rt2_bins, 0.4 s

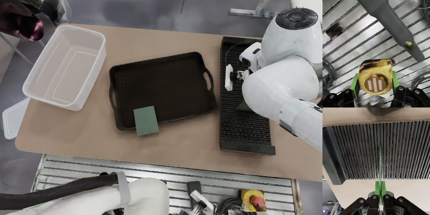R 468 -293 256, -4 -21 -98, 100 -1 -4, 2. L 51 -57 126, 0 1 -100, -45 -89 -1, 59. Camera 162 -2 889, 36 4 -93, 11 -99 -1

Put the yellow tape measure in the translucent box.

0 129 128 128 128 128 128 255 128 128 148 128 128 128 198
